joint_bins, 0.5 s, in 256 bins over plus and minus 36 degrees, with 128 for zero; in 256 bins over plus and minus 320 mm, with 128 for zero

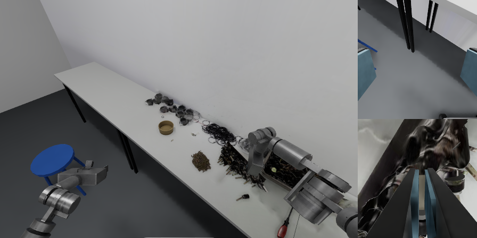R joints 149 -88 34 26 49 -75 -47, 517 -374 41, 1 0 -100, -92 39 0, 4. L joints -81 -89 109 -113 18 60 -21, 481 397 110, 73 0 -69, 0 -100 0, 82. Torso joints 53. Base. Camera 72 1 788, 75 0 -66, 0 -100 0

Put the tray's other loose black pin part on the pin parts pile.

128 124 126 119 129 133 125 50 128 128 128 128 128 128 128 255 128 128 128 128
